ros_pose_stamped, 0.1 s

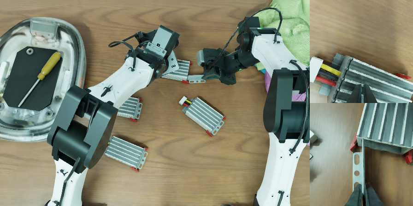R 430 -138 22, -4 64 -77, 100 4 -1, 2. L 461 -9 47, 46 -20 -86, 23 -91 34, 3. Camera 30 27 906, 33 -1 -94, 0 -100 1
right_pose: {position: {x: 0.4303, y: -0.1379, z: 0.0217}, orientation: {x: -0.653, y: -0.678, z: -0.231, w: 0.248}}
right_gripper: {position: 0.0024}
left_pose: {position: {x: 0.4610, y: -0.0088, z: 0.0471}, orientation: {x: 0.953, y: 0.153, z: 0.219, w: 0.142}}
left_gripper: {position: 0.0030}

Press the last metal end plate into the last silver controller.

right_pose: {position: {x: 0.4305, y: -0.1488, z: 0.0207}, orientation: {x: -0.653, y: -0.678, z: -0.231, w: 0.248}}
right_gripper: {position: 0.0000}
left_pose: {position: {x: 0.4593, y: -0.0075, z: 0.0373}, orientation: {x: 0.957, y: 0.154, z: 0.207, w: 0.136}}
left_gripper: {position: 0.0036}
